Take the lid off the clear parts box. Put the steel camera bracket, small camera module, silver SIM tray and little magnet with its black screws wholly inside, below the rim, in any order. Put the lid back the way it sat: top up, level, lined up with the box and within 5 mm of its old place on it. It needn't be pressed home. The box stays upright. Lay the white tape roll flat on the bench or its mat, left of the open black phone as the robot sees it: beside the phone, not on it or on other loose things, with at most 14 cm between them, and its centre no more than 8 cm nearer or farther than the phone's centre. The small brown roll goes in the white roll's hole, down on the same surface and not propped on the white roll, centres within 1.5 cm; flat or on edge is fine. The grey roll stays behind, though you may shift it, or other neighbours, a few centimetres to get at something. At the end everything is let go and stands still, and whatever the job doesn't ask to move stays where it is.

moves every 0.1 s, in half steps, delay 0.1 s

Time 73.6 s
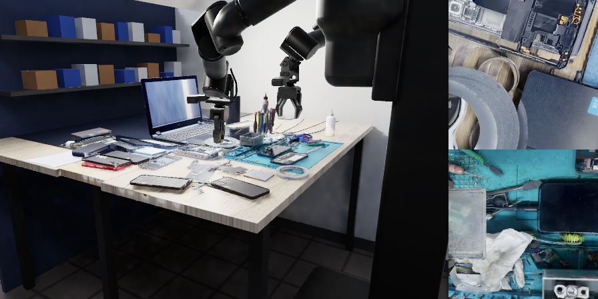C515 R565561602500600500416500555064e624467633 L493578574497600506526495596041e498484494

L496504506
hold
hold
hold
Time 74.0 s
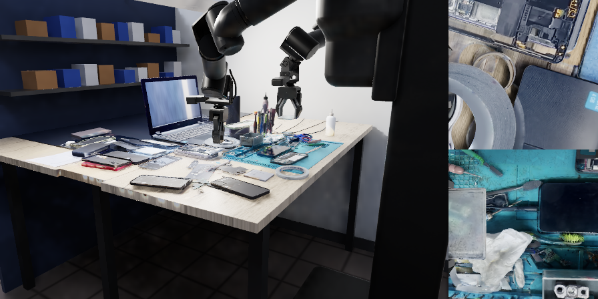C515 R565561602500600500416500555064e624467633 L492579575497600507527494596041e499484496

hold
L504504500500500500507
L508508500500500500507
L510510499500500500505
L510508499
L508510500
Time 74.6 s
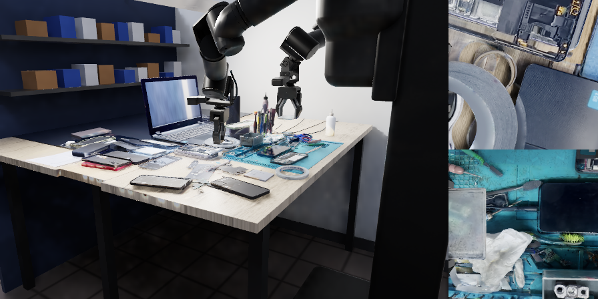C515 R565561602500600500416500555064e624467633 L493580575497600507528494596048e500484496

L506514500
L504518498
L504516498
L504514498
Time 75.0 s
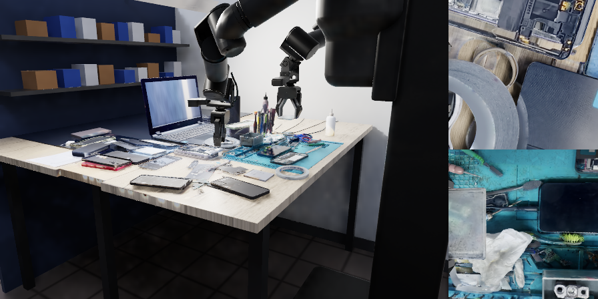C515 R565561602500600500416500555064e624467633 L493582576497600508528494596048e501485497

L504510498
L504508498
L502508498
L502508498
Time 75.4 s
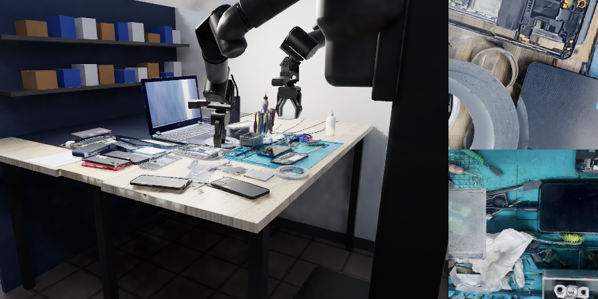C515 R565561602500600500416500555064e624467633 L494583576497600507528494596048e501486497

L504506498e508512498
L504504498e508512498
L506504498
L500504496
